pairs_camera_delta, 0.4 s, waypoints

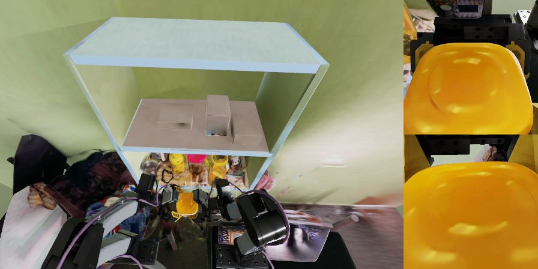R -53 331 793, -96 18 21, 1 -73 68, 81. L -95 309 766, 90 29 34, 3 73 -69, 92. Camera 886, 3 -67 -74

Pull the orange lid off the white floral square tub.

R: position x=+0 y=+0 z=+0 grip=-24 | L: position x=+4 y=-7 z=-7 rotation rx=-0.1 ry=+1.7 rz=-0.2 grip=+1
